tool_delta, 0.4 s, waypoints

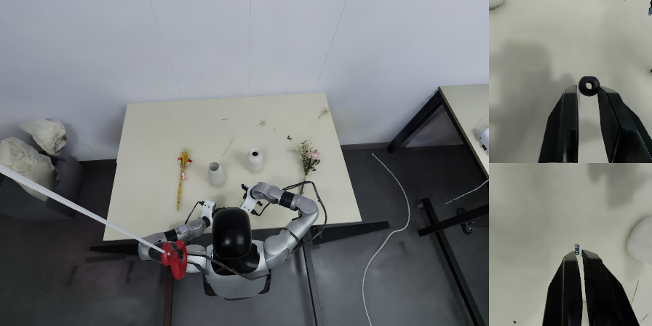R 1 1075 381, -41 90 15, -80 -43 41, 2. L -102 1109 334, 58 53 62, 82 -35 -46, 14. Camera 1160, 0 89 46, 100 0 0

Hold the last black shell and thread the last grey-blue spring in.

R510534468470485440498 L534533508466534491486
